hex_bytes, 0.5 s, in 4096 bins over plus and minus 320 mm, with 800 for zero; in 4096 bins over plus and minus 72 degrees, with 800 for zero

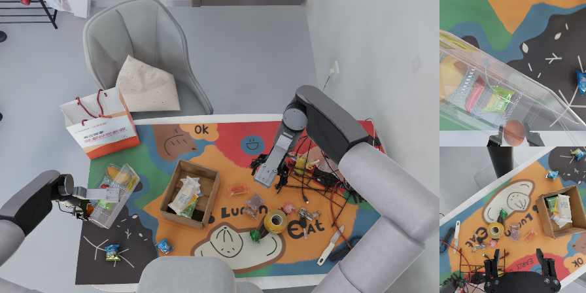R 141 934 330, -18 94 -29, -85 0 53, 70. L -448 1201 306, 0 100 0, 6 0 -100, 40. Camera 1237, 1 91 42, 100 -1 0

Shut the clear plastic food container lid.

8008008008008008000008067FD7F3800809802544
